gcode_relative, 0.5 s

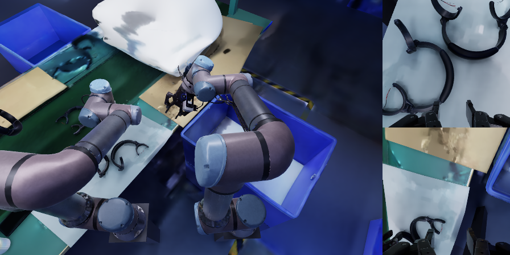R 457 54 199, -19 49 -85, -40 -83 -39, 50. L 408 348 109, -12 8 -99, 38 92 3, 40. Camera -146 -21 1048, 52 -2 -85, -3 -100 0

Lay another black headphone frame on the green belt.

T1 G91 G1 X0.3 Y0.3 Z0.1 A-0.1 B-0.1 C0.1 S49.6
T2 G91 G1 X-36.9 Y15.2 Z-46.8 A2.1 B2.8 C0.7 S39.7
